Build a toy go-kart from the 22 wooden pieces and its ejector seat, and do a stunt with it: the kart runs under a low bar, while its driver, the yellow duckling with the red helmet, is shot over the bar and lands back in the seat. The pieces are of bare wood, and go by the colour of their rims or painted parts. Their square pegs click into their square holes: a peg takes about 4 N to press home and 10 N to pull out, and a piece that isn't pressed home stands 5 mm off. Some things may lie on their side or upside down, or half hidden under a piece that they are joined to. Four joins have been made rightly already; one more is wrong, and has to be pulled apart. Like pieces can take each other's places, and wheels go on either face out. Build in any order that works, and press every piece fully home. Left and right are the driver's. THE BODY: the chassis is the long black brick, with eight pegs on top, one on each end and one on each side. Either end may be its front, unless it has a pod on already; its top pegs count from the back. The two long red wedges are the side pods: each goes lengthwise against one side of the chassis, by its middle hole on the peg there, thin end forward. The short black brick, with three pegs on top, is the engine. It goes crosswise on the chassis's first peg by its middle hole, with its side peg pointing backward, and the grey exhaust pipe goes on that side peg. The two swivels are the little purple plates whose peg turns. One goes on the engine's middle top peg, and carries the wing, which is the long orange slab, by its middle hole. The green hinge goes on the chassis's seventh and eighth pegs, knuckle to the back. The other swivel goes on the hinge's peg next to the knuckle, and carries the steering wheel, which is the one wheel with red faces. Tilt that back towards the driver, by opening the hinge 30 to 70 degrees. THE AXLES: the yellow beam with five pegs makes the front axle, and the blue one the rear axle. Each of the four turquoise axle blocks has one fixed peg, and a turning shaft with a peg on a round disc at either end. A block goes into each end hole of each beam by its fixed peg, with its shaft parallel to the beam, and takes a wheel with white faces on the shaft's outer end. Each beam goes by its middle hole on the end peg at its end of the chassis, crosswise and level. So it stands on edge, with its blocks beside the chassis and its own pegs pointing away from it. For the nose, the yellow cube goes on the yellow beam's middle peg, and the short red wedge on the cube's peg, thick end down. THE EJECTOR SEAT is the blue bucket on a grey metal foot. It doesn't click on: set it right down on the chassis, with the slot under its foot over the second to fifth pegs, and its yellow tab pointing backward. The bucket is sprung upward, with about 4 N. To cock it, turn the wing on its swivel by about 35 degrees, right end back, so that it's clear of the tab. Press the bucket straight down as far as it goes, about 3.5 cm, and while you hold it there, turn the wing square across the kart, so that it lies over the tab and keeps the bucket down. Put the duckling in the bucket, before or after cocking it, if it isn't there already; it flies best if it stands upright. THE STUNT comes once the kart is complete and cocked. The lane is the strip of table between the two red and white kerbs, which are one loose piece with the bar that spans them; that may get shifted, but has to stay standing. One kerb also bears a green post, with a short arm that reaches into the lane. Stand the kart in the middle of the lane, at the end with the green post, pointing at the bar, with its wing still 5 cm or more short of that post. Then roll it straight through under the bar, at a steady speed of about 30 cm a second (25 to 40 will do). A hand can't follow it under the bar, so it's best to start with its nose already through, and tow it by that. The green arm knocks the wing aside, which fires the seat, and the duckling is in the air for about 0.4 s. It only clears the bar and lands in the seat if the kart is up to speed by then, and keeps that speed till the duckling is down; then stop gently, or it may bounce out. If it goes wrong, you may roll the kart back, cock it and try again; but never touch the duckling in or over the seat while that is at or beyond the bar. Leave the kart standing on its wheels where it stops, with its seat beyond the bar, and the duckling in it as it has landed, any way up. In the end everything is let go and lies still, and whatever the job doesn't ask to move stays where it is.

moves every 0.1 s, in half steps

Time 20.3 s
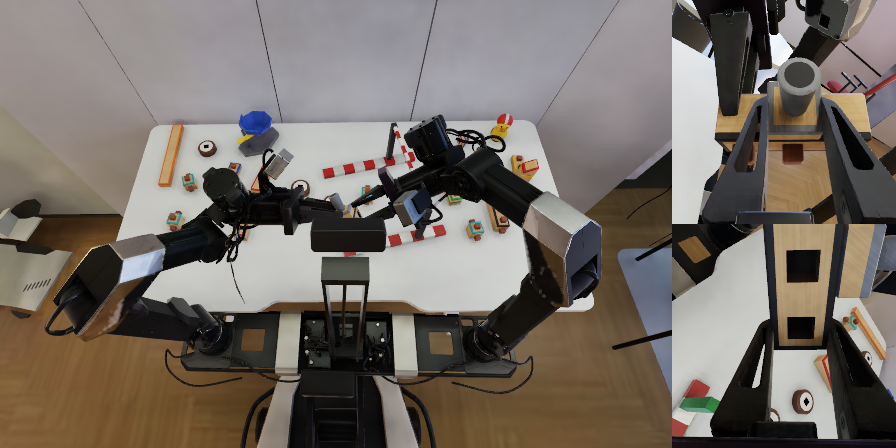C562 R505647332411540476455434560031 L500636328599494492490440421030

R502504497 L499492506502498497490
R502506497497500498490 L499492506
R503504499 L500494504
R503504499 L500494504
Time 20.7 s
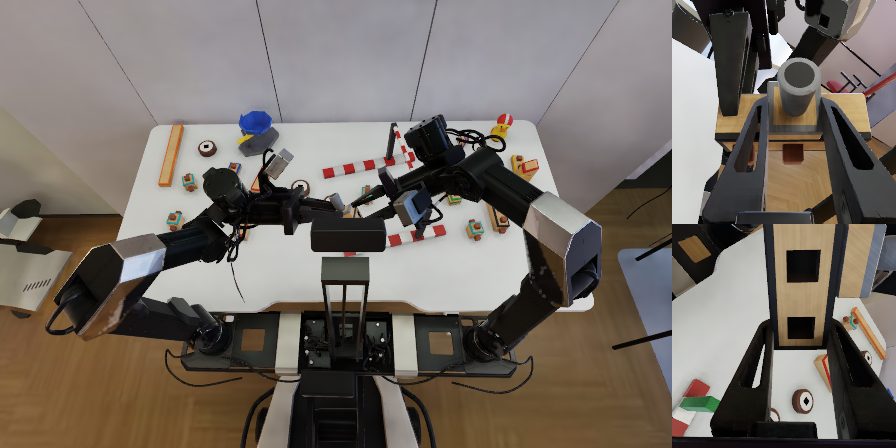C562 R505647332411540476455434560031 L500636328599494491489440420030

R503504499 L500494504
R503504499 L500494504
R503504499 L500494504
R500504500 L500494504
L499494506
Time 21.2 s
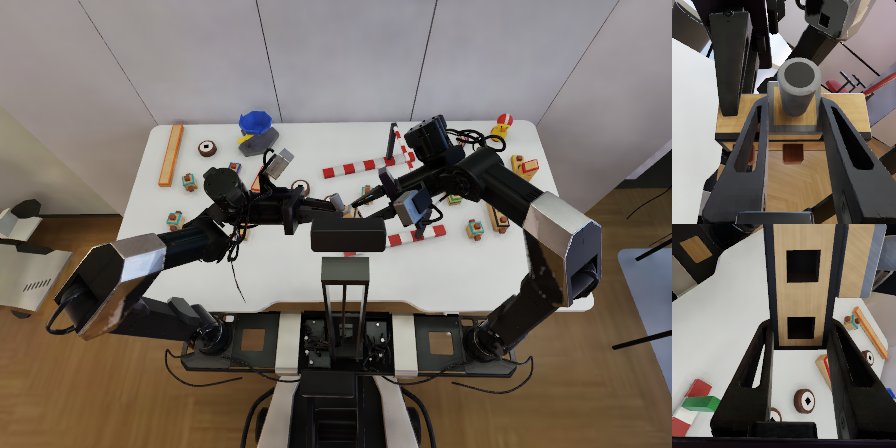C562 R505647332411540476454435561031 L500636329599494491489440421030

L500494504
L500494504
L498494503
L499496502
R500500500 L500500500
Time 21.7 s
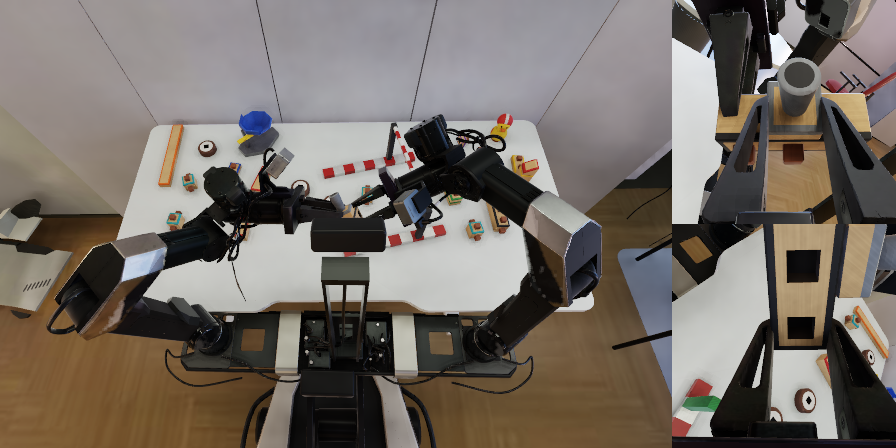C562 R505647333411540476455435561031 L500636329599494491489440421030

R499498502502500501490 L501502498499500502490
R499498502502500501518 L502504497
R500500500502500501518 L502504497
R500500500502500501516 L500504496
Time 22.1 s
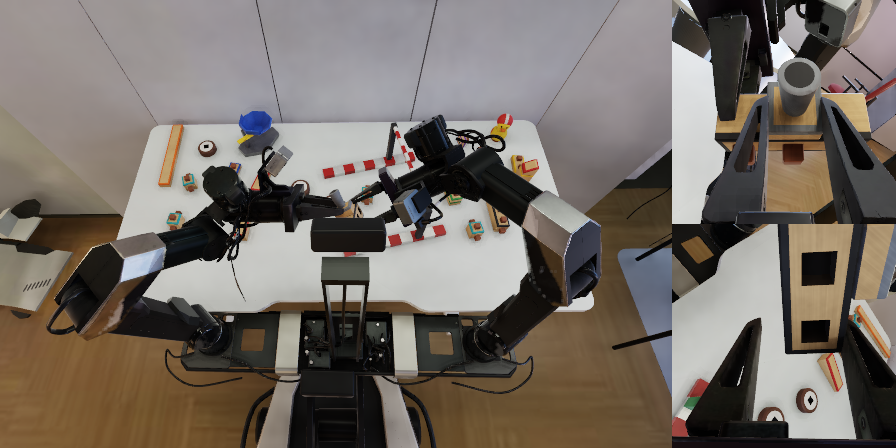C562 R505647333412540476454436562047 L500635330600493493490441420030

R499496502 L501510491
R499494502 L501510491
R499494502 L501512494
R499494502 L501510494
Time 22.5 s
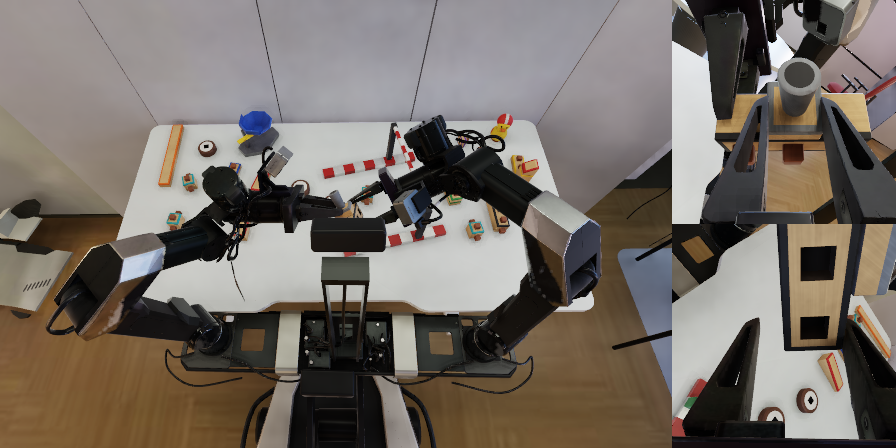C562 R505647333412540476454436561048 L500635329599493492490441420030

L502508497
L501506498
L501504498
hold
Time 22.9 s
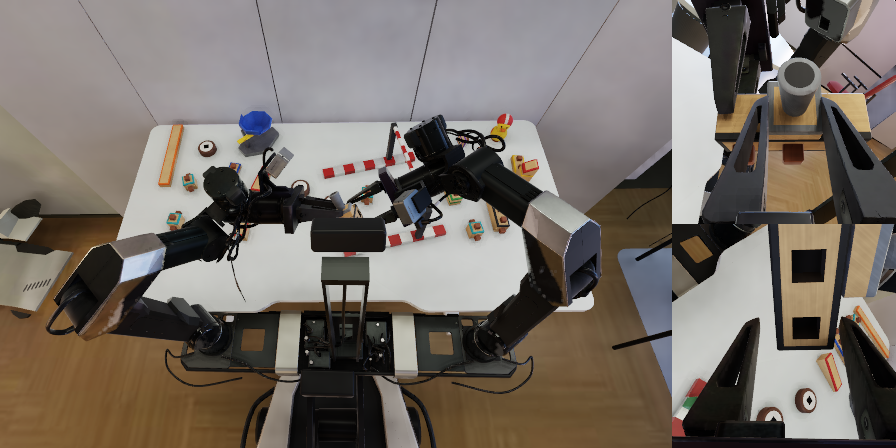C562 R505647333411540476455435561048 L500636329600494492490440421030

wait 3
R512496503 L489510507491492504490
R522492506 L478518513481486508490
R544482512499502497500 L450536526461468514490
R560474520 L426548538448454518490
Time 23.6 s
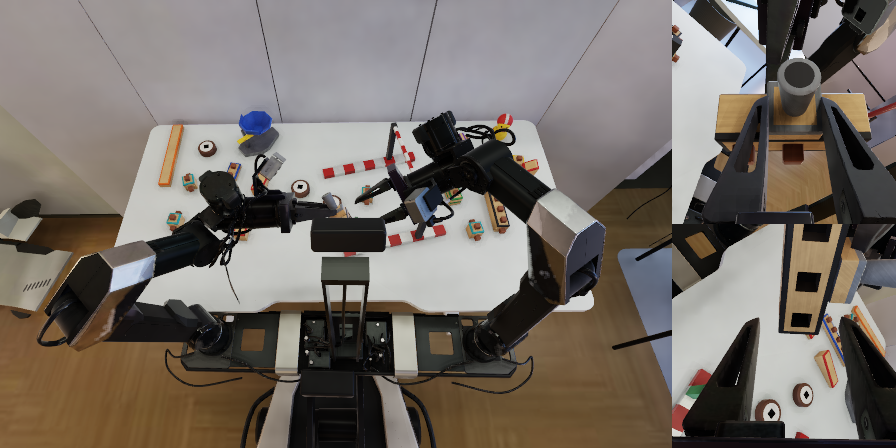C562 R510645333412541476453434558048 L495642333600502507506425434030

R582486530507528481500 L406558537439444517490
R597502537517550464500 L398558535436440513490
R604500525526558460500 L395558528435438508490
R603498522527562463500 L394558525437438504490
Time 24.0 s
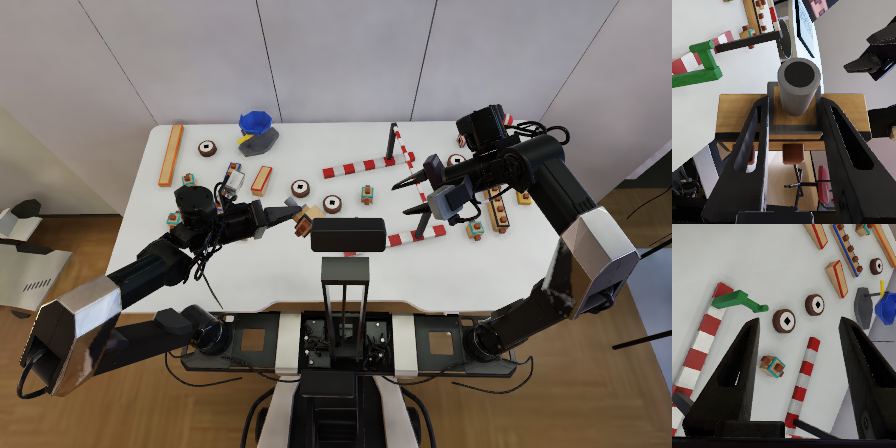C562 R526645339420560504456437564048 L478654339591521537531407478030

R598502519524562468500 L393558520437436500490
R595504517521560473500 L391560519438434495490
R568502510516542481500 L392560510440432492490
R544502505511526490500 L390560509441430490490
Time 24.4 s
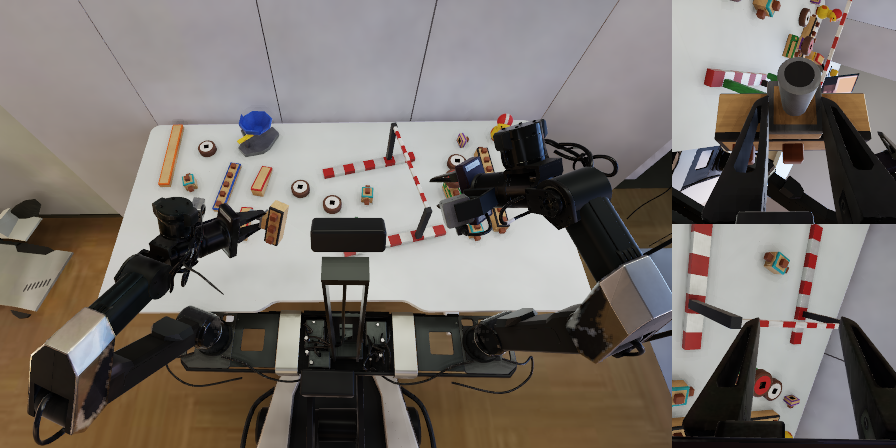C562 R544645343443570544470433568048 L455669343566545559523412541030

R520504502502514497500 L394560502442430488490
R507506500 L395558500442428484490
R502504501 L400554496444428481490
R502504501 L402556493445426479490
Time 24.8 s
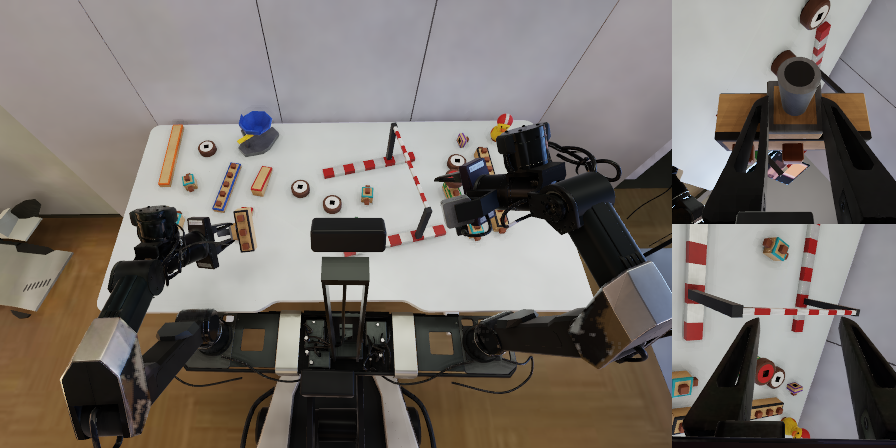C562 R546645344446570546472433569048 L436681342543565563486436576030

L404558489444426476490
L407558484445424474490
L411558482446422470490
L415558479447424468490
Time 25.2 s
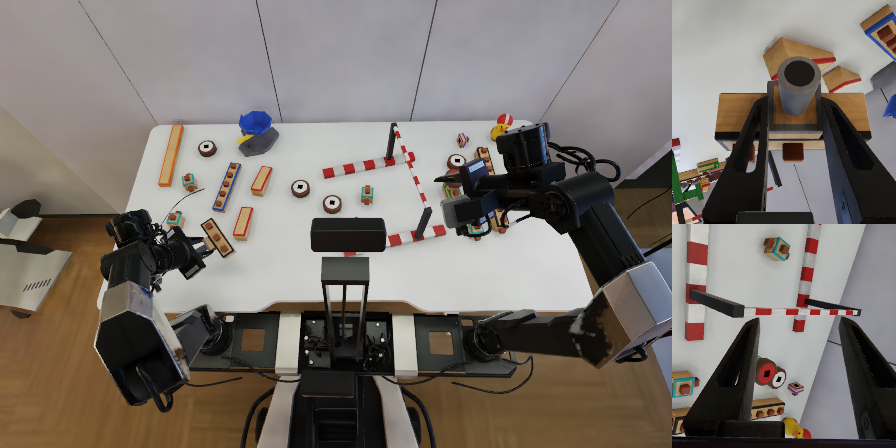C562 R546645344446570546472433569048 L421691339528579555444467576030

L423558480451428469490
L432558478453432470490
L460554485470458480490
L484550492487482490490
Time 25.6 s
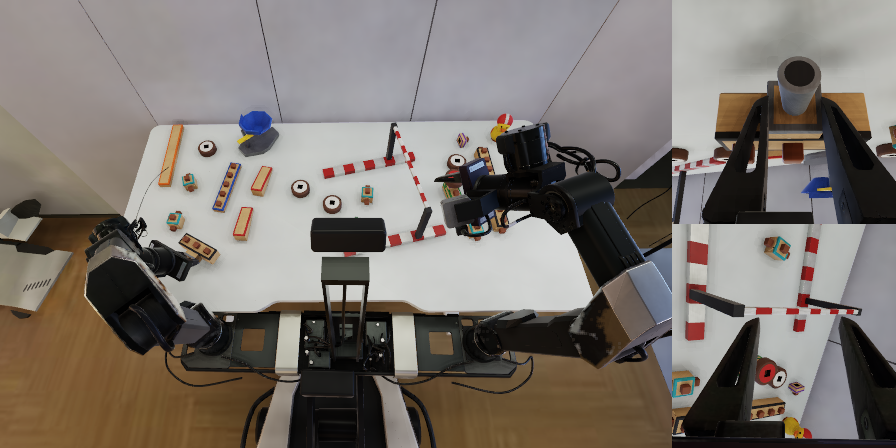C562 R546646344446571546472433569048 L408702335522588541413498550030

L498530496498496496490
L499512497
hold
hold
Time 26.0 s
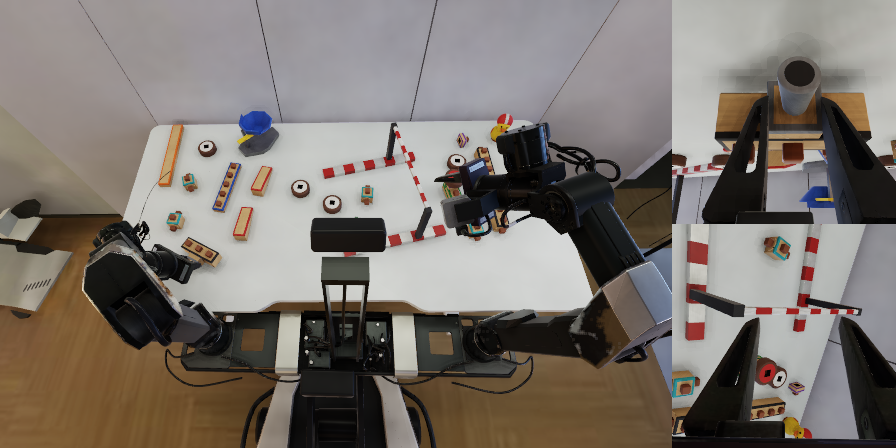C562 R546646344446571546472433569048 L409705334523589540413501548030

hold
hold
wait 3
L497506501500498500490
L497512501
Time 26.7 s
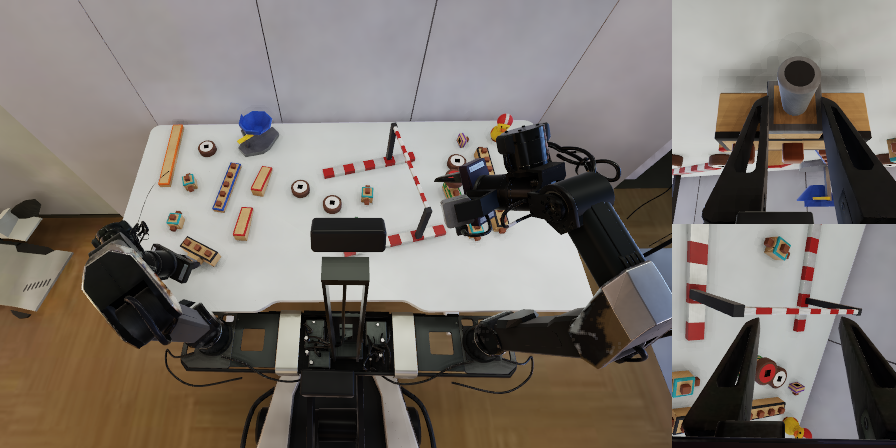C562 R546646344446571546472433569048 L408706335522588541412499548030

L500516500497496501490
L504516498
L504516498
L505514496
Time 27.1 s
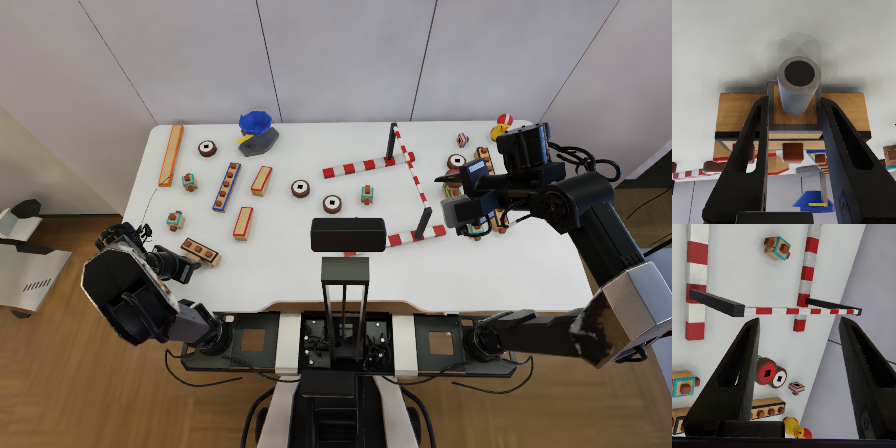C562 R546646344446571546472433569048 L407708335521589541411499546030

L502512497
L502508497
L502504497
L504504498
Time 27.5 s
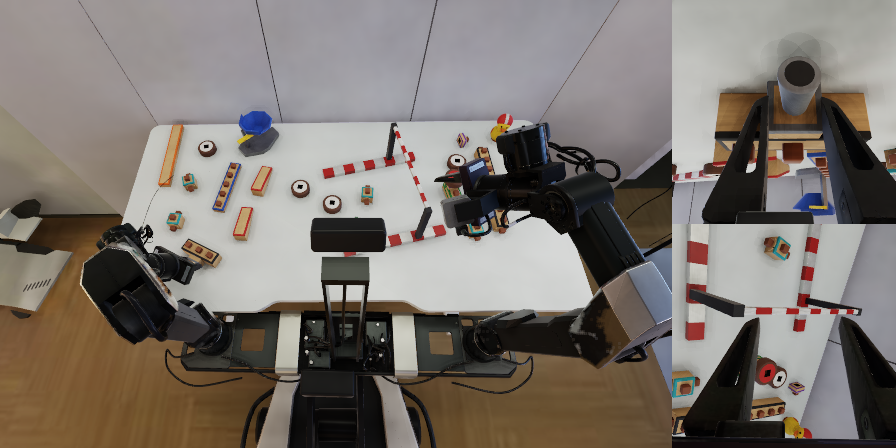C562 R546646344446571546472433569048 L407709335521589541411499546030

L504504498
L502504497
L502502497
L502502497
L504502498
L504502498
L502502497500500500518
L502502497500502500518
L502502497498500499516
hold
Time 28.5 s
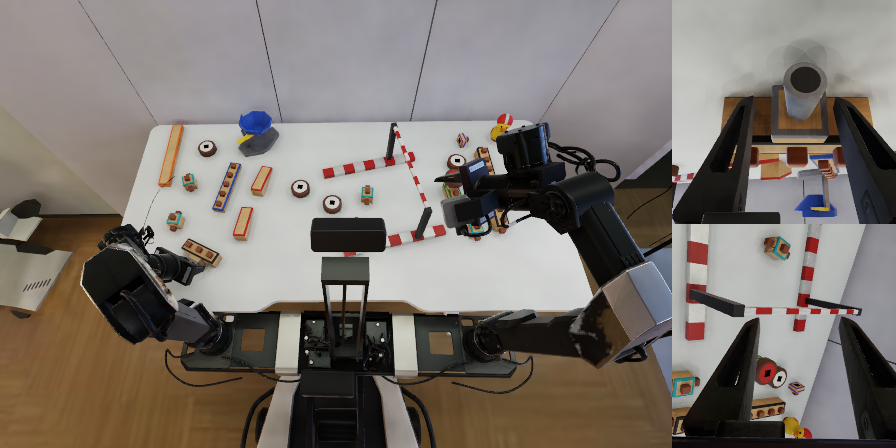C562 R546646344446571546472433569048 L408710335521589541412500547047

hold
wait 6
R507510511495508504500 L498488496
R514520523490514508500 L494476490
R533548550479532515500 L487442487504502505500
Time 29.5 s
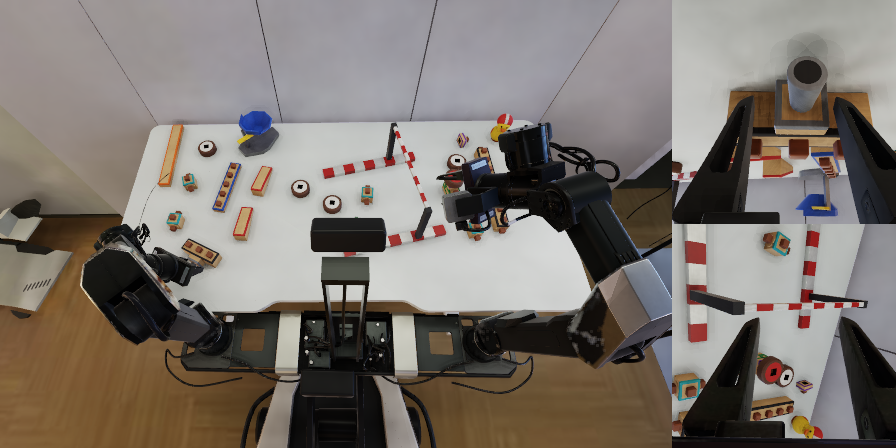C562 R548648347446570547481435574048 L408707333523589539412502547047

R547568573468546523500 L484414488508504507500
R562588584460556528505 L490390524518514520500
R568592585461558530505 L502384559526522530500
R571594580463558531511 L518380576534532532500
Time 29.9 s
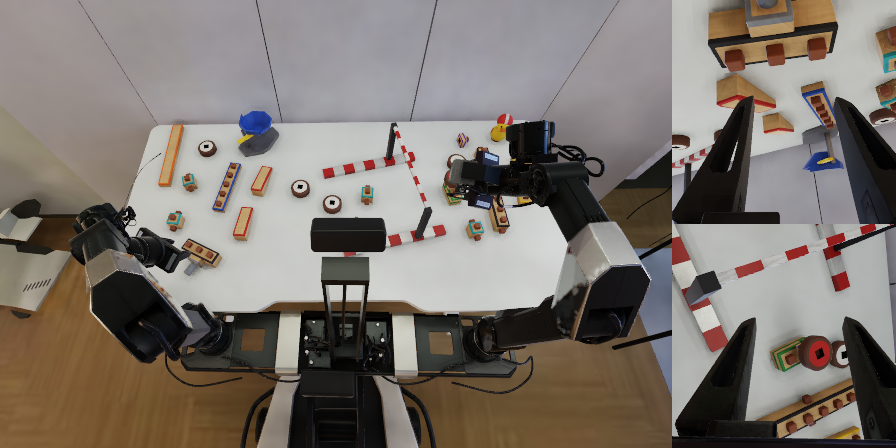C562 R557660361450571549518452586053 L406690337517588545416489553047

R574594579464558532508 L526380574536534529500
R576596576465558535513 L528384566536530522500
R576596571465558535509 L531390561535528516500
R569596564469552533509 L525420540524520510500
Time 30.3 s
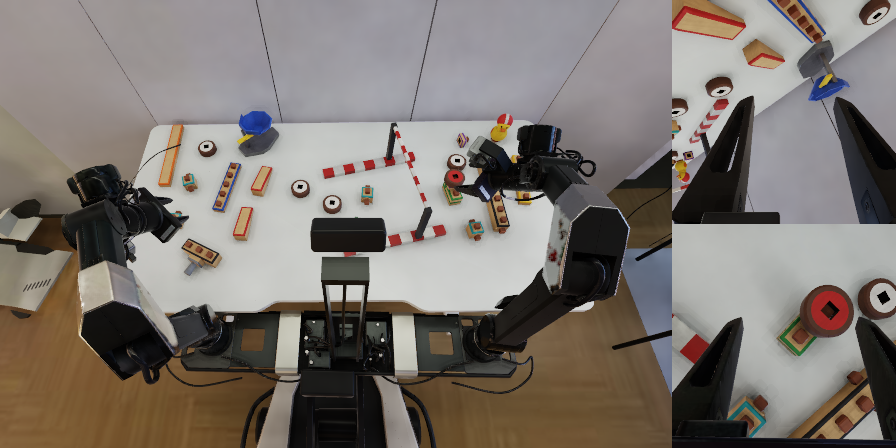C562 R572678376453571553561483578068 L411668350514578561432463563047

R558594558474546531505 L520446526516514508500
R530576536485526517500 L510478511508506502500
R505556519494508506500 L504492505
R491524507
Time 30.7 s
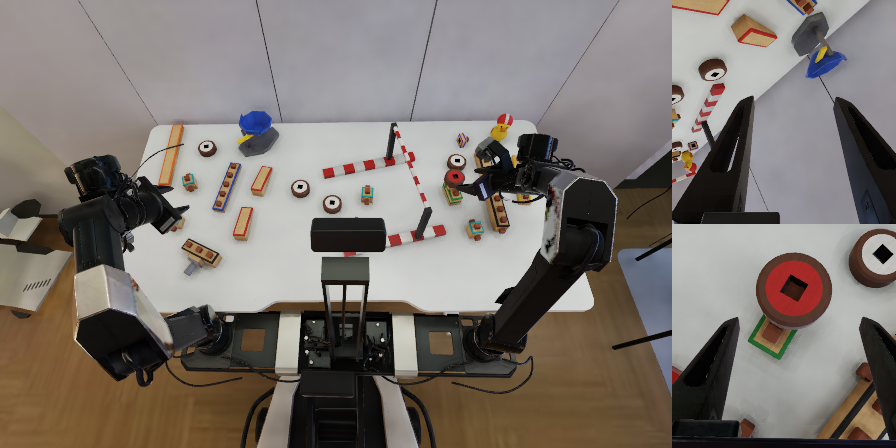C562 R579692385455571555577500564073 L413662353516574566437457564047

R493508500
R496502500
hold
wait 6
R490510508
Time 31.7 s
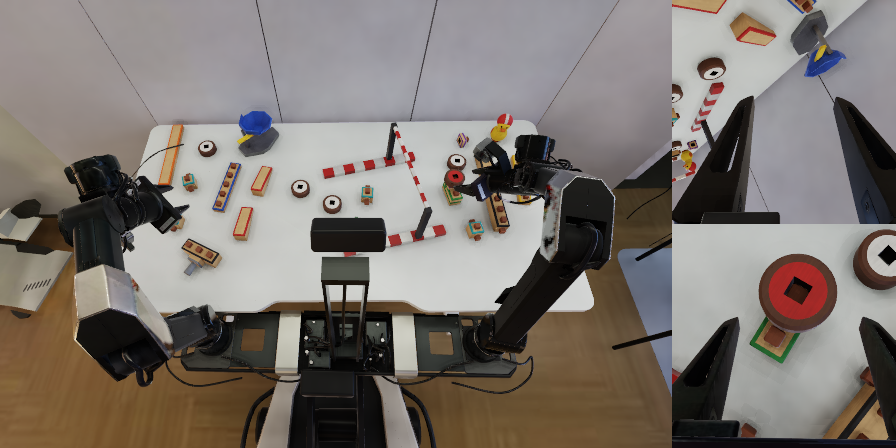C562 R578693385454570555577500564073 L413662353516573566437456564047

R484518516499500497500
R481524517
R489514510
R493512508
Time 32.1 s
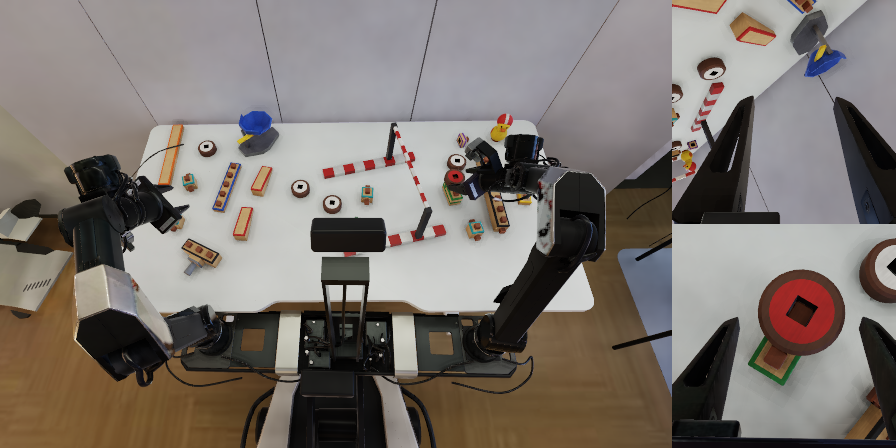C562 R575696388455571554577500564073 L413662353516573566437456564047

R495510509
R492514509
R493514508
R494512506
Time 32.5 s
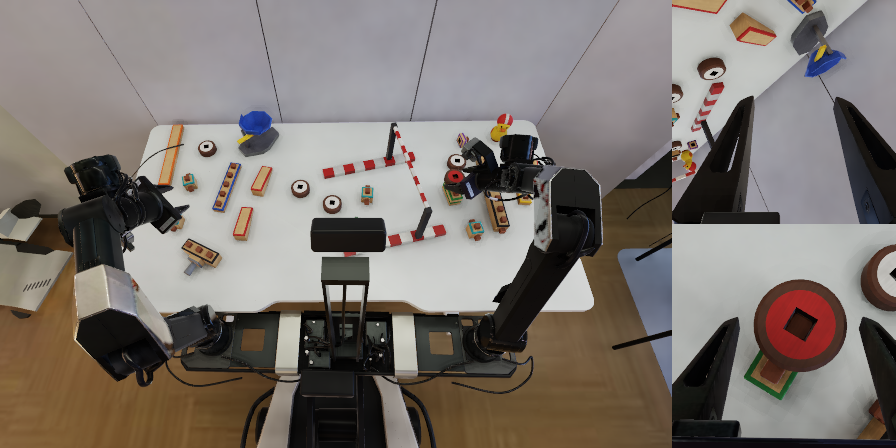C562 R574698389455571554577500564073 L413662353516573566437456564047

R494510506
R494510506
R496508502498502499460
R500504500498502499460
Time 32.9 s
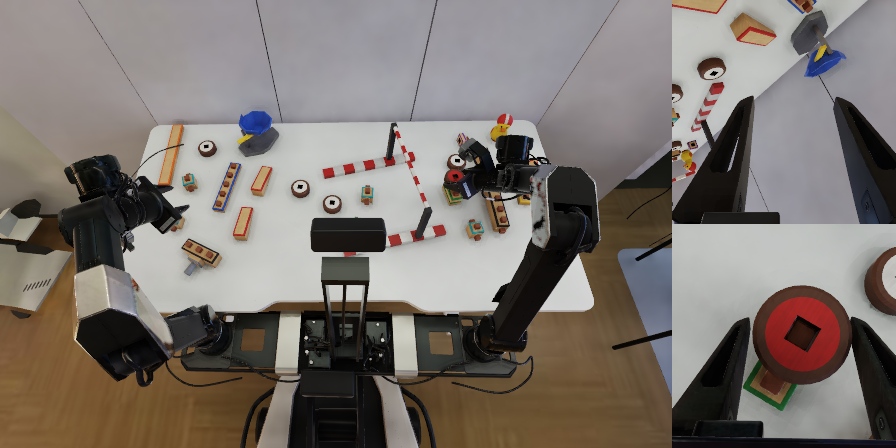C562 R573700390456571554577500564056 L413662353516573566437456564047

R500500500500500500460
R500500500500500500460
R500500500500500500460
R500500500500500500460
